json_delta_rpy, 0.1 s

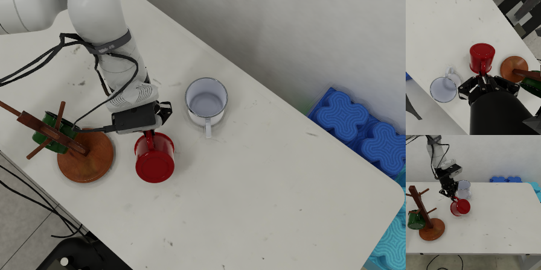R 526 45 122, -9 -23 -97, -93 36 0, 14. Camera 525 -193 885, 13 20 -97, 84 -55 0

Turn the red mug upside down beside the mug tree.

{"arm": {"position": {"x": -1.2, "y": -0.9, "z": -5.6}, "rotation": {"roll": -3.6, "pitch": 1.3, "yaw": 0.0}, "grip": 0.00}}
